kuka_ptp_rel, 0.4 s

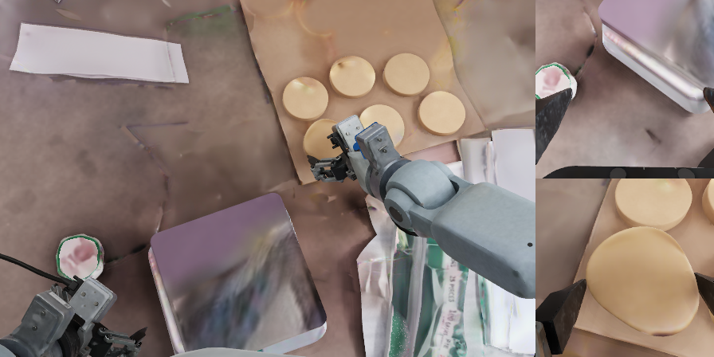R joints -20 61 -62 65 63 -11 7, 528 -42 42, 49 41 -77, 64 -76 1, 86. L joints 51 0 57 -132 -61 5 -30, 189 247 209, 41 -23 -88, -48 -88 0, 101. Camera 99 24 1192, 29 3 -96, 10 -99 0

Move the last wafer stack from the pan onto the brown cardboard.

R: PTP_REL {A1 -0.57, A2 1.73, A3 0.07, A4 -3.95, A5 -0.14, A6 1.45, A7 -1.91}
R: GRIP(68.0)
L: GRIP(101.4)
